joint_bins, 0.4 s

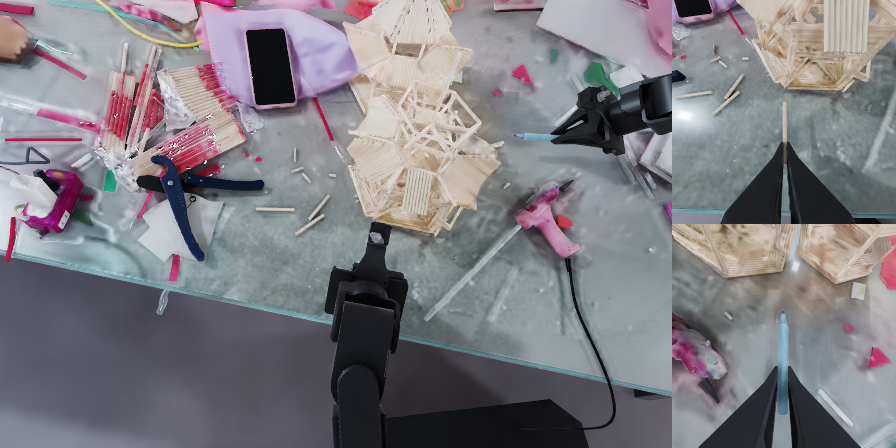R joints -55 16 38 -40 -3 68 17, 595 -106 50, 22 59 -77, 97 -14 17, 11. L joints -7 -19 5 111 24 -13 -61, 376 264 47, 67 -18 -72, -27 -96 -1, 3. Camera 152 368 699, 42 -9 -90, -10 -99 5

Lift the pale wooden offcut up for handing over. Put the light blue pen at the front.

122 137 126 127 122 139 131 0 123 121 134 139 139 127 121 0
